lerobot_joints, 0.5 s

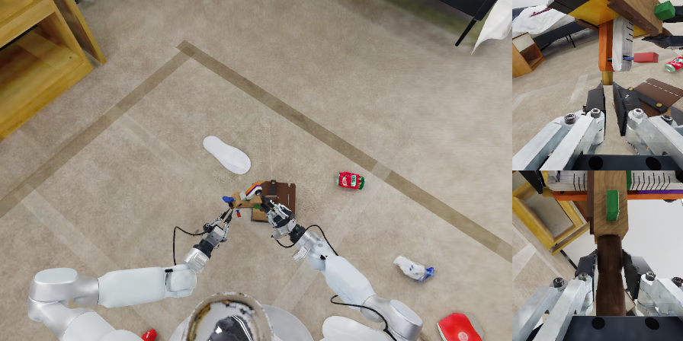R joints -41 47 -29 77 -29 37 40, 513 -75 364, 63 72 29, 24 -54 81, 24. L joints 7 -38 78 -112 -33 -11 -49, 480 35 350, 85 -50 -14, -52 -78 -35, 10. Camera 80 -30 1531, 43 -2 -90, -1 -100 2
{"right_j1.pos": -40.5, "right_j2.pos": 46.9, "right_j3.pos": -28.8, "right_j4.pos": 76.9, "right_j5.pos": -28.8, "right_j6.pos": 37.1, "right_j7.pos": 40.4, "right_grip.pos": 25, "left_j1.pos": 6.8, "left_j2.pos": -37.9, "left_j3.pos": 78.3, "left_j4.pos": -111.6, "left_j5.pos": -33.3, "left_j6.pos": -11.0, "left_j7.pos": -49.4, "left_grip.pos": 10}

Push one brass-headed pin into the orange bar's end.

{"right_j1.pos": -40.5, "right_j2.pos": 46.8, "right_j3.pos": -29.0, "right_j4.pos": 76.8, "right_j5.pos": -28.8, "right_j6.pos": 37.2, "right_j7.pos": 39.9, "right_grip.pos": 0, "left_j1.pos": 7.2, "left_j2.pos": -37.8, "left_j3.pos": 78.7, "left_j4.pos": -111.0, "left_j5.pos": -32.8, "left_j6.pos": -11.6, "left_j7.pos": -49.3, "left_grip.pos": 0}
